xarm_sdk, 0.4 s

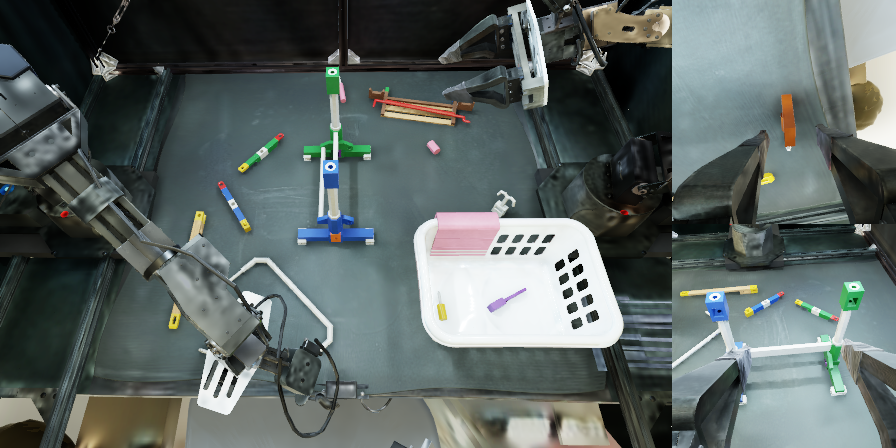R 45 -145 300, 7 94 -33, 100 -7 1, 59. L -274 171 48, 6 24 -97, -96 26 0, 31. Camera -399 -5 674, 50 2 -87, 1 -100 -2
right.set_servo_cartesian([45.3, -144.9, 299.9, 177.8, -70.5, 88.1])
right.set_gripper_position(846)
left.set_servo_cartesian([-273.7, 171.2, 47.8, 179.8, 14.4, -105.4])
left.set_gripper_position(444)

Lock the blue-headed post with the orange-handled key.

right.set_servo_cartesian([45.3, -144.8, 300.0, 177.7, -70.5, 88.1])
left.set_servo_cartesian([-269.3, 177.7, 30.3, 180.1, 15.4, -105.0])
left.set_gripper_position(433)
